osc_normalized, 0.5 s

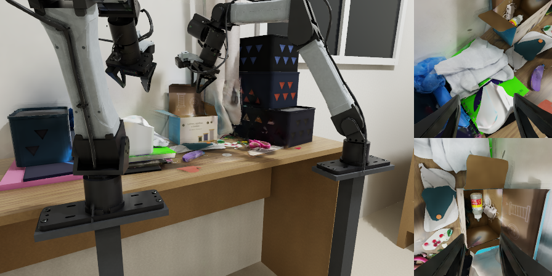R 418 -28 206, 37 25 -89, 92 6 40, 45. L 302 198 219, 60 -21 -77, -52 -84 -17, 67. Camera -485 322 251, 89 -38 -23, -40 -92 0

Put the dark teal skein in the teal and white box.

done
